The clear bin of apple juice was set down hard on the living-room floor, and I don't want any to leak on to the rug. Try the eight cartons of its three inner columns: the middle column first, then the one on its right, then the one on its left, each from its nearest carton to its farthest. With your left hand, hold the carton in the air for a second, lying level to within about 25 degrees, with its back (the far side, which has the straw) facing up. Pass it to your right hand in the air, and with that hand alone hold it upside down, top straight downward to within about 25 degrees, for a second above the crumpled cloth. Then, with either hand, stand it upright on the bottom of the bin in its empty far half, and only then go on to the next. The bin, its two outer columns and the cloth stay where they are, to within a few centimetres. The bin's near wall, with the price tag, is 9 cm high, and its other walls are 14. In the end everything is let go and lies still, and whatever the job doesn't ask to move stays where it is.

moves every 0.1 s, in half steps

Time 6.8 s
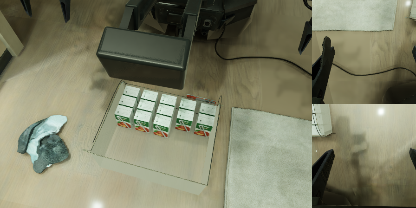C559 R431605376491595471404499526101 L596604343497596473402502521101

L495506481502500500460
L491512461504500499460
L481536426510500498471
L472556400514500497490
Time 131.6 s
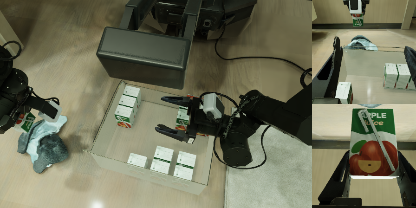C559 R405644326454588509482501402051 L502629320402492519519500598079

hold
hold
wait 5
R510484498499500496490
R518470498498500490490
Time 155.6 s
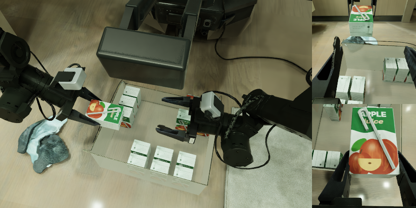C559 R469635321581556482480497402051 L502630319402500519519499598079

R626508509491498428490
R622504510493498434490
R604492504496498456490
R590484499496498474490
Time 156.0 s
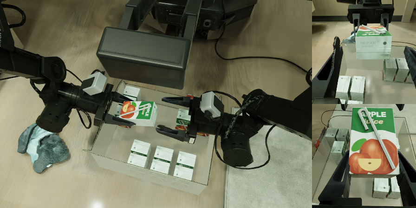C559 R489636322595524481480500402051 L502630319402500519519499598079

R562478494497498486490
R544480496500498490490
R523488501
R515492503
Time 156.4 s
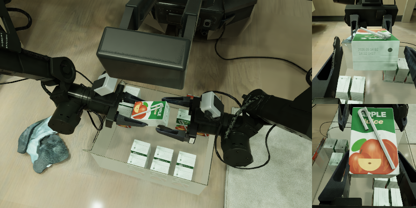C559 R495634321596521481481499402051 L502630319402500519519499598079

R509496504
R510496506
R510496506
R510494506
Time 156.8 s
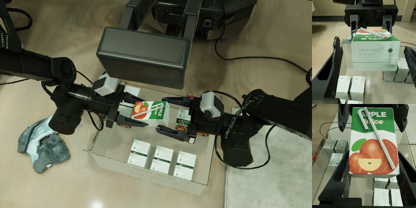C559 R496634321596520481481500402051 L502630319402500519519499598079

R505496505
R503496503
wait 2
L500500502
L501498504
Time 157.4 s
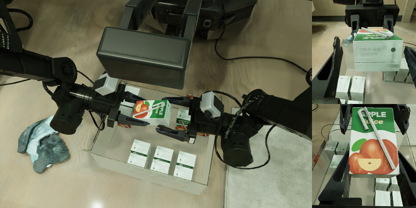C559 R497633321596519482481500402051 L502630320402500519519499598079

L501498504500500500460
L499500502500500500460
L498500500500498500469
L500500500498498500485
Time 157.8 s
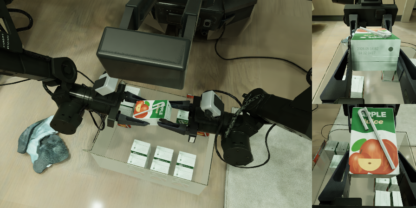C559 R497633321596519482481500402051 L502630320402500519519499598050

L500500500498500500486
L500500498498500500486
hold
R498500499500500500531
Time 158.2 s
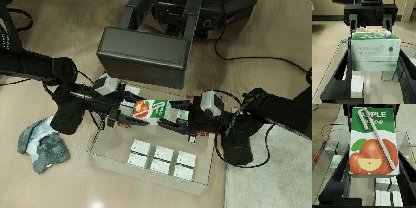C559 R497633321597518482481501402054 L502630320402501519519499598050

R496500499500500500531
R478500503499502504522
R459498508 L499494502
R427490513502500508500 L496500501506496492490
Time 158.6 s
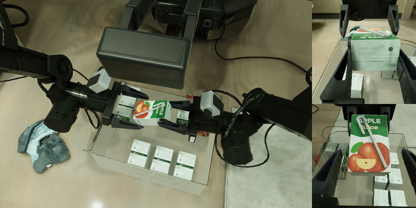C559 R492631322597517481481500402080 L503632320402503518518498598050

R406484518502500510500 L492506502514490480490
R405474514502500516500 L487514505523482460490
R413468514503500522500 L483520508530476446490
R420462511505500521500 L481518508532468445490
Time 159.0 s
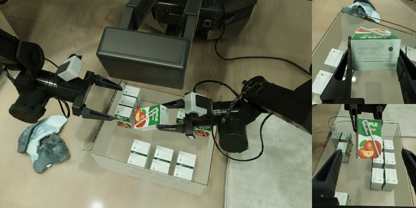C559 R476624325595525482482499402080 L501638321406533506499478598050

R420462511505502521500 L480518509532462445490
R420464511503502522500 L480518511531458448490
R422464510504500524500 L478518513529456450490
R438474506505500519500 L477522514525452451490
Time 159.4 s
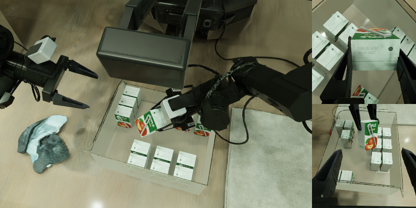C559 R462616327592536483482499402080 L499644322428569490457468584050

R453482501503500514500 L475524516521448452490
R473494500502500510500 L473524515516444453490
R488502501503502505500 L472524513512442456490
R494506501 L472524513508440457490
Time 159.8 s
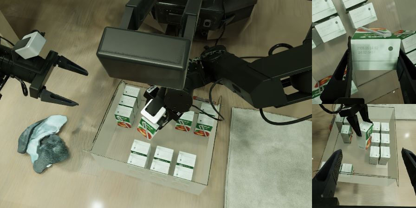C559 R458614327590540483482500402080 L497650324464590475419483555050

R494506501 L474524510504438458490
R497506503 L477516507501452469490
R497506503 L481512505499468480490
R497504503 L490504502498484490490
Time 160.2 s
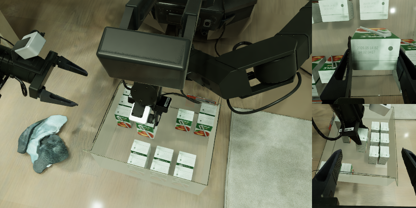C559 R458614327590540483481499402080 L493654326490595470405500530050

R499502502 L495498497498494499490
L498496499
hold
hold
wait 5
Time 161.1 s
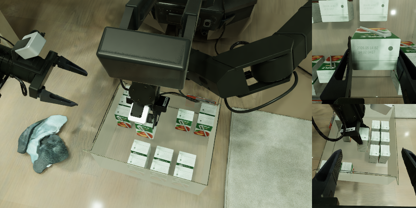C559 R458615327590541483481500402080 L493654326491595469404500528050

L500514500
L500530498
L503564497
L504592499
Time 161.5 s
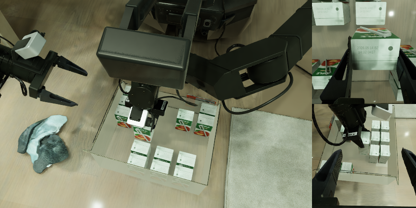C559 R458615327590541483481500402080 L491657325489594469404498528050

L508596498
L508586498
L507562494
L498540492
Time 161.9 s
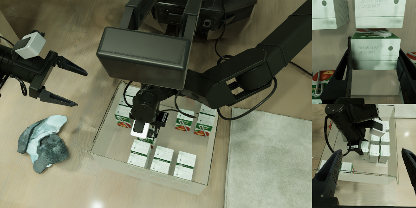C559 R458615327590541483481500402080 L493674325491595469404501529050

L501526494
L503520495
L504512499
L504508499
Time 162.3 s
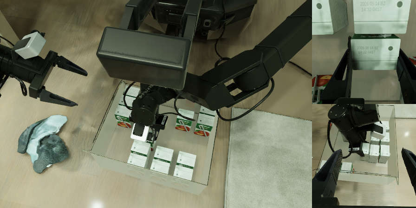C559 R458615327590541483481500402080 L493677324491595469404501529050

L504506499
L504506499
L504506499
L504506501
L502504501
hold
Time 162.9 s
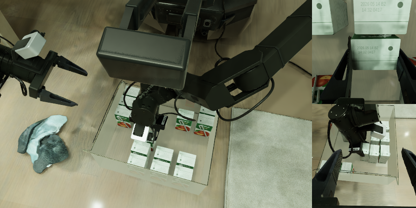C559 R458615327590541483481500402080 L493677324491595469404501528050

L502500500500500498514
L502498500500500498509
L502484500500500500505
L503470503
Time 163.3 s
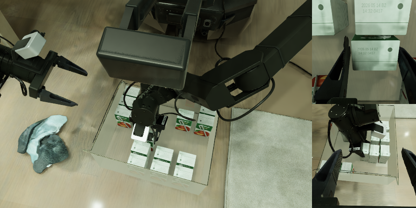C559 R458615327590541483481500402080 L493676324491595469404500528058

L506438507
L507418513
L540432530506500499500
L572456545512498497500
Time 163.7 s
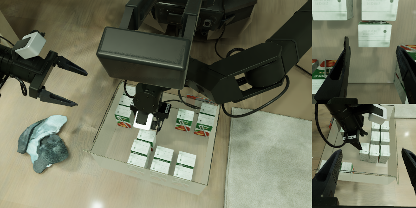C559 R458615327590541483481500402080 L494663326490595469404499526058

L607484563515500494500
L627498567517500492500
L626508565517500492500
L612510558515500492500
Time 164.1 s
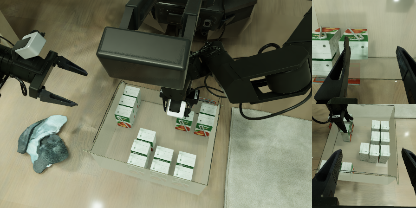C559 R458615327590541483481500402080 L518662339494598480403499523058

L572514536509502494500
L539516517
L514510505
L509504502
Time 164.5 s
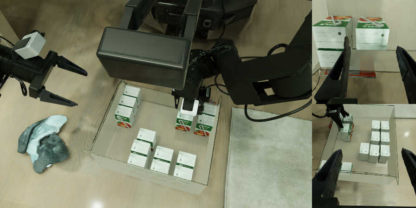C559 R458615327590541483481500402080 L524664342496598482403500523058

L505502505
L505502503
L505502503
L505502503
L503502503
hold
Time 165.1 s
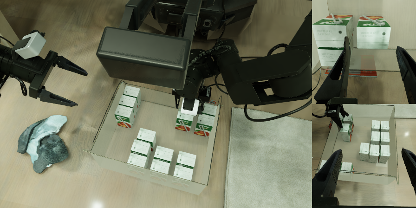C559 R458615327590541483481500402080 L525664342496598483403500523058

hold
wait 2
L500512498
L498524499
L500534498
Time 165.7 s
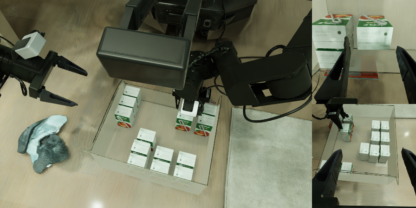C559 R458615327590541483481500402080 L525667343496599483403500524058

L497534497500502500500
L499532496
L497530497
L498530499
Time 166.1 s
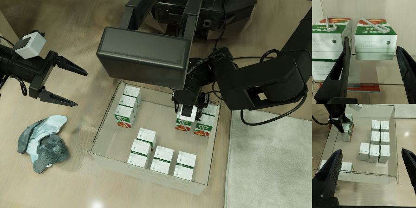C559 R458615327590541483481500402080 L525673342496598483403500525058

L500530498
L500526498
L500524498
L500514498
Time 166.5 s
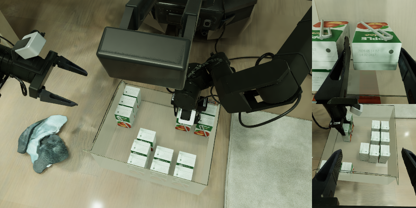C559 R458615327590541483481500402080 L524677342496598483403500525058

L500506500
hold
hold
L500502500500500500477
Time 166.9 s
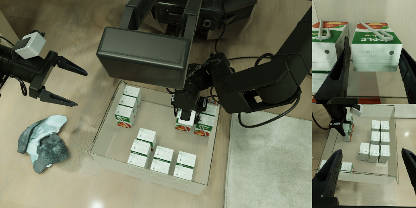C559 R458615327590541483481500402080 L524678342496598483403500525054

L500504500500500500477
L500494498500500500485
L500486498500500500486
L500448500500500500486
L500416498
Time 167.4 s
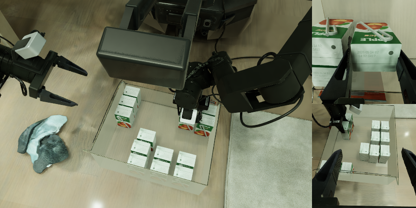C559 R458615327590541483481500402080 L526674342498599483403503526050

L488384495500504508490
L486372493501506512490
L480394484500524527490
L470420478501540541490
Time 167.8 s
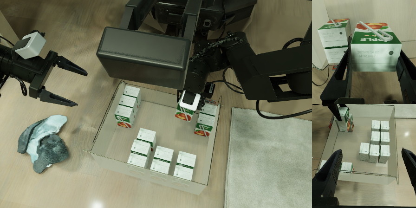C559 R458615327590541483481500402080 L523654341484598485408491538050

L473446472497548548490
L471458466494552553490
L472464461489550556490
L476468458483548558490
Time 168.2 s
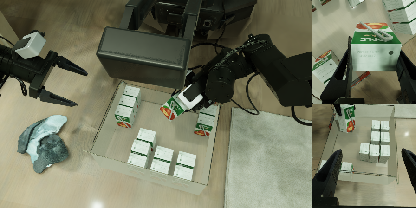C559 R458615327590541483481500402080 L516646336444583496439463570050

R510506498 L474468459477546559490
R520510497 L474468459475542559490
R544516496 L472466459471538560490
R560522494 L471466454467534561490
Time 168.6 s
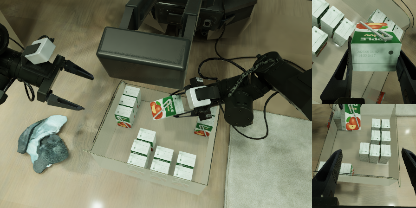C559 R462618326589543482481500402080 L510640330415552507483460590050

R572526493 L471466454464528564490
R577530494 L469466456462524566490
R578532498 L470470460462520566490
R575528497 L471472466464516564490
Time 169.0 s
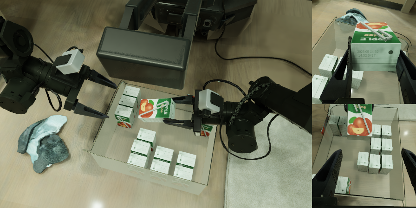C559 R476624324589542482481499402080 L505633323402512515513484598050

R557522499 L477478471472510548490
R541514501 L483484479481506533490
R521508501 L489486488490502519490
R511502502 L494490493496500507490
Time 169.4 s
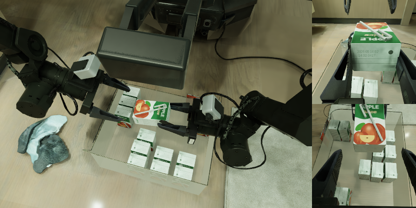C559 R482626324589541482481499402080 L502632320402496519519498598050

R502502501 L498490499
L497490497
L497490497
L497490497
L497490497
L498490499
L498494499
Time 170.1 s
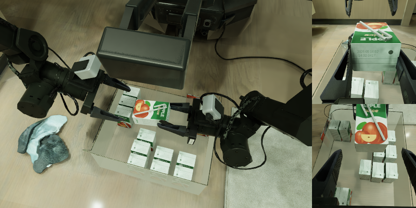C559 R482626324590541483481499402080 L502631320402495519519498598050

L498496500
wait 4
R506502499
R510504498
R521510495
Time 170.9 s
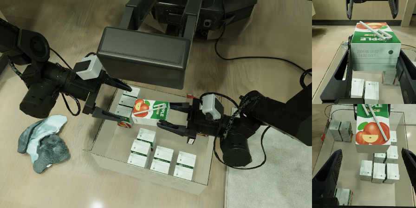C559 R484627324590541483481500402080 L502631320402495519519499598050

R529514493
R539518493
R545520491
R545518491
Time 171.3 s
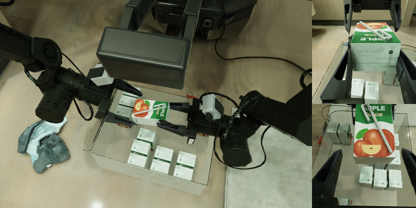C559 R491631323589541483481500402080 L502631320402495519519499598050

R539516491
R527510492
R517506494
R509502496498500500460
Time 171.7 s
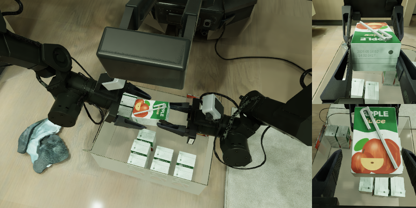C559 R496633322590541483482500402073 L502631320402495519519499598050

R505502497498500500460
R503500497500500500469
R502500500500500500485
R502500500500500500485
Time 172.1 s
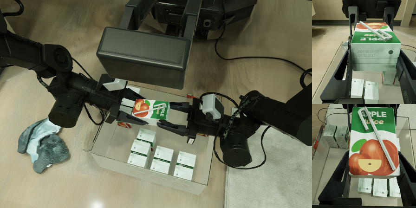C559 R496633321590541483481499402051 L502631320402494519519499598050

R502500500500500500486
L502500500500500500531
L504500499500500500531
R494498501 L504504499502500500522
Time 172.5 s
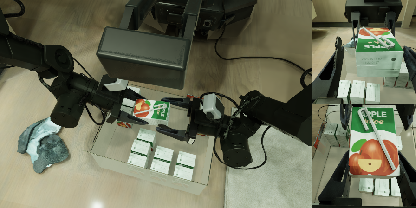C559 R496634322589542484482500402051 L502630320402493519519500598077

R484494500 L504508501
R453494501500502510490 L504510501
R426494501501502520490 L503510503
R391494499506500542490 L503510503
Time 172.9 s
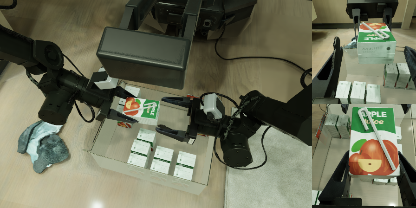C559 R487634324585551485482501402051 L502629319402492519519500598079

R370496498508500562490 L502508501
R357488495509502572490 L502506501
R354484489507502574490 L500504502
R352486492509500574490
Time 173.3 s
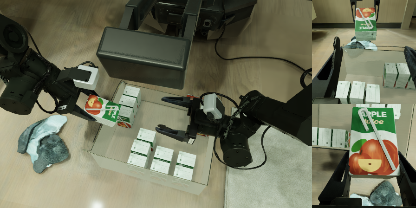C559 R459635325549587492482501402051 L502629320402492519519499598079

R352488492511500573490
R352488492512502575490
R352488492510500576490
R355490495512500575490
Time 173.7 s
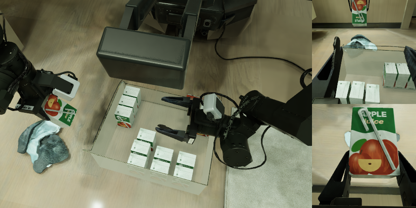C559 R431634325499600501482501402051 L502629320402492519519499598079

R355494497512500575490
R377522500509500564490
R394548504509500553490
R429554511508502535490
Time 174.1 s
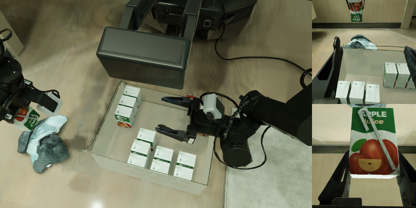C559 R409639325460592507482500402051 L502629320402492519519499598079

R455546509506502523490
R476520502503500512490
R485504497499500506490
R491494496
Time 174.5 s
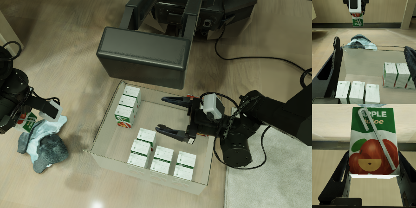C559 R405645326455589510482501402051 L502629320402492519519499598079

R493492497
R494492499
R494494499
R493494497
R493494497
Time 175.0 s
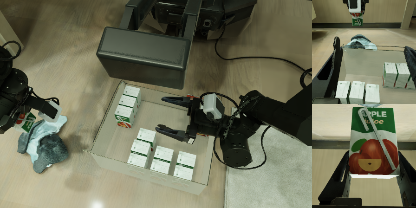C559 R405644326454588509481501402051 L502629320402492519519499598079

R496496499
hold
hold
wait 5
R510486498499500494490
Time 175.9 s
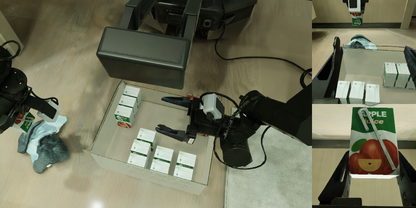C559 R404643326454588509481500402051 L502629320402492519519499598079

R518470498498500490490
R548450493494500473490
R573442489490500459490
R598460489489500443490
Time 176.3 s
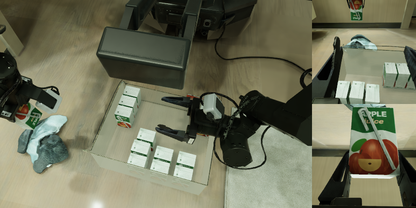C559 R414635324473596505482500402051 L502629320402492519519499598079

R616482493486500431490
R626500501486500425490
R626506501486500425490
R625508499486502425490
